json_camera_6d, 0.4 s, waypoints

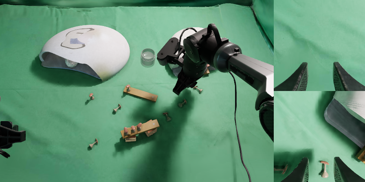R 158 -35 747, 9 32 94, 62 -76 20, 29. L -296 88 560, 0 0 100, 100 0 0, 30. Camera 681, 0 -50 -86
{"right": {"position": [0.158, -0.035, 0.747], "rotation": [-0.778, -0.571, 0.262, 0.623, -0.757, 0.198], "gripper": 0.029}, "left": {"position": [-0.296, 0.088, 0.560], "rotation": [0.004, -1.000, 0.001, 1.000, 0.004, -0.002], "gripper": 0.030}}

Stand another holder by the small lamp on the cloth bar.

{"right": {"position": [0.178, -0.032, 0.747], "rotation": [-0.756, -0.538, 0.373, 0.639, -0.729, 0.246], "gripper": 0.030}, "left": {"position": [-0.296, 0.089, 0.560], "rotation": [0.004, -1.000, 0.001, 1.000, 0.004, -0.002], "gripper": 0.030}}
